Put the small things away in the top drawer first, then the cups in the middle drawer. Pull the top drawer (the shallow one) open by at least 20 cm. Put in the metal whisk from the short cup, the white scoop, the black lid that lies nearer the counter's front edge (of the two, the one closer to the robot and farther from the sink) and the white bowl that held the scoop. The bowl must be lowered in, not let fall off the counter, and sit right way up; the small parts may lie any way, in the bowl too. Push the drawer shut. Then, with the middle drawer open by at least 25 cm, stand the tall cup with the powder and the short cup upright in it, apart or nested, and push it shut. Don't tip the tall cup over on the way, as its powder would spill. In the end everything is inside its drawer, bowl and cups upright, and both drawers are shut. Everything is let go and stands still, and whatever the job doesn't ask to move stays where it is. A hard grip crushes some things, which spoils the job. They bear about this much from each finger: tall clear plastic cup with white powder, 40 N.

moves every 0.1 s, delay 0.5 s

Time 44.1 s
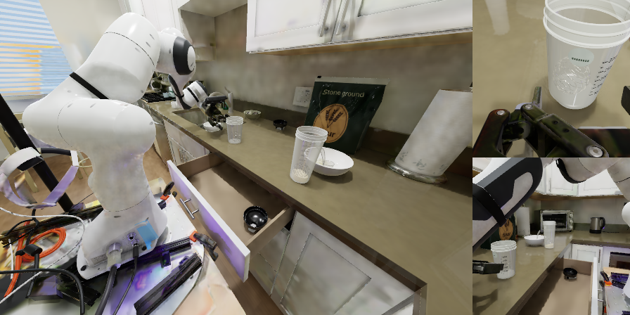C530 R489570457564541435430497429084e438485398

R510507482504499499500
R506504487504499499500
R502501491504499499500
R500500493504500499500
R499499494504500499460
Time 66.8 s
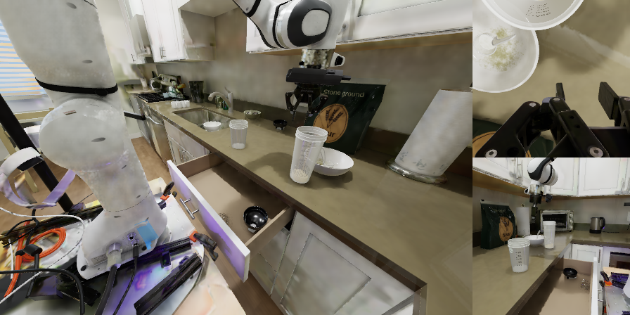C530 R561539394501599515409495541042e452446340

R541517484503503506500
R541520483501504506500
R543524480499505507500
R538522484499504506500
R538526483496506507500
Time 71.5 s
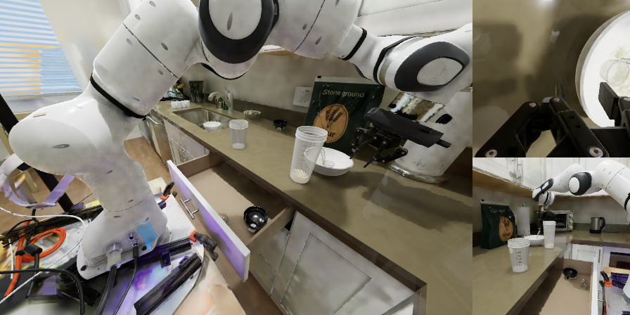C530 R605565363483597519437474573042e497485342

hold
hold
hold
R499510504
R495520507
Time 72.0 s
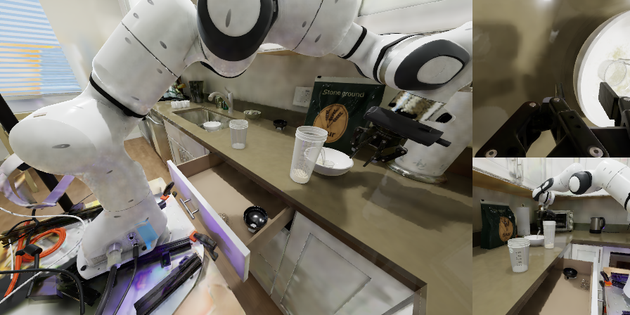C530 R604564363482596520437474573042e497484342

R494527509
R492529510
R493526509
R495523507
R497514505
R499507503
R501502502502499499460
R501499502502499499460
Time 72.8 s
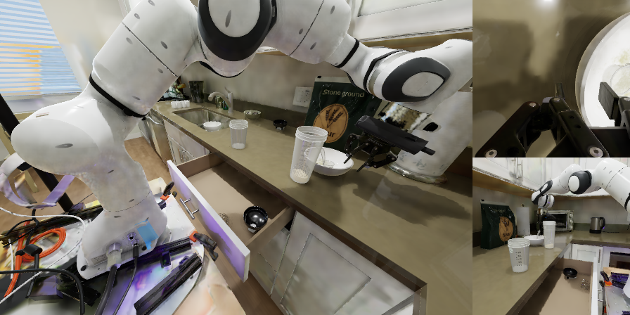C530 R602572365482597519438474574042e496484344

R502499502502499499460
R501499502502499499470
R501500501502499499480
R500500501502499500490
R500499501501499500492
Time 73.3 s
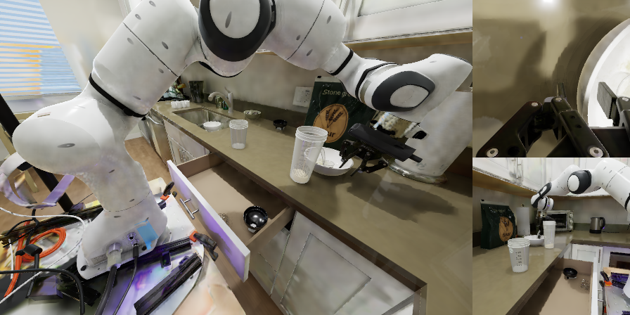C530 R601577366482597518438475574039e496484345

R500499501501500500492
R500499501501500500492
hold
hold
hold
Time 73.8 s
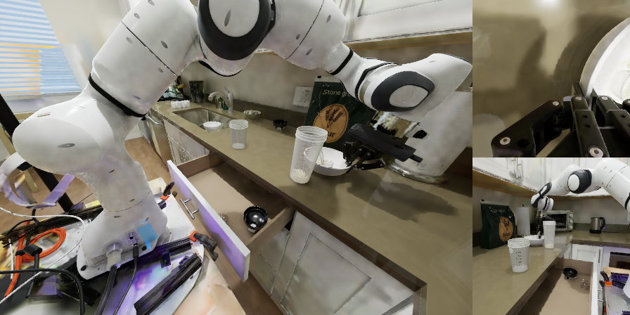C530 R601577366483597519437475573008e496484345

hold
R503491502
R505483503
R510470505
R514459506
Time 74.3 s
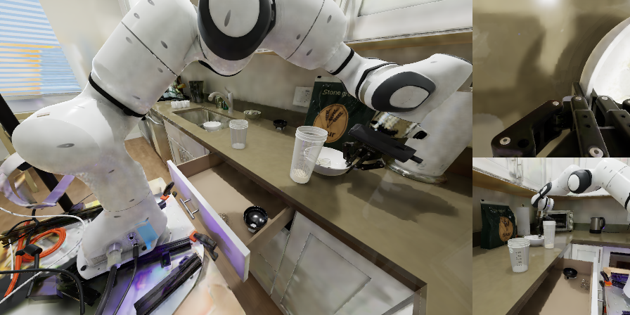C530 R601577367483597520437474573008e496484345

R511464504
R509475502
R505489500498502502492
R503497499498502503492
R503500499498502502492
R504500499497502502492
R505499499498502501492
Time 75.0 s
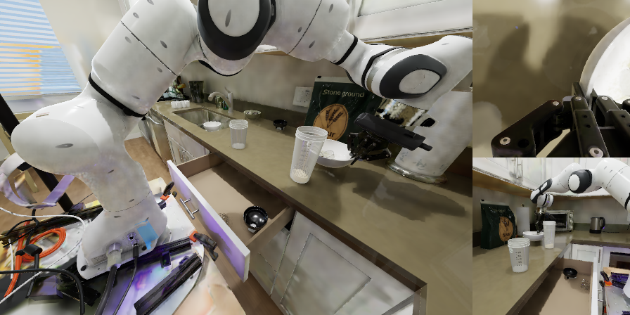C530 R604569369484597521435474572008e496484344

R506496500
R506494499
R504494499
R502495499
R500498500
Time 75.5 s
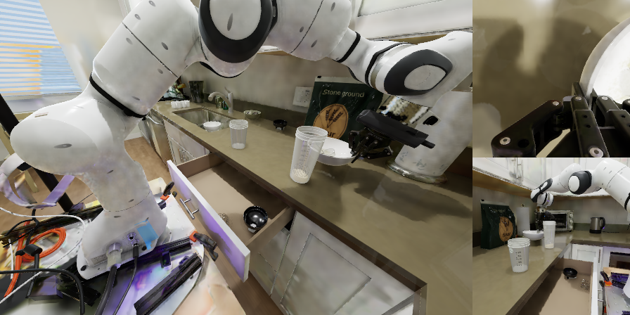C530 R603567369482596521437472572008e497485344

R499500500
hold
hold
hold
hold
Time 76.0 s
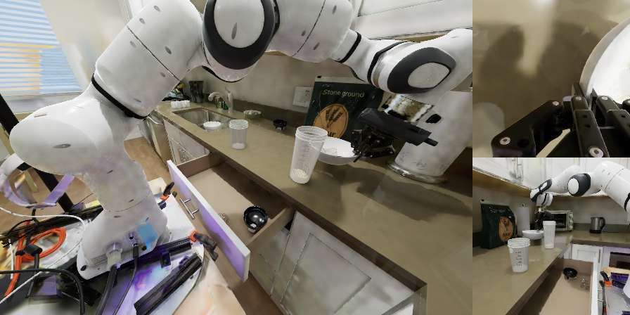C530 R605566369483596520437474573008e498487343

R504489497503504498492
R509477493506508496492
R517460488511514493492
R522445486516518490492
R521436486518520490492
R516433487519521490492
R502435493517519492492
R490439498515517494492
R467445507511513498492
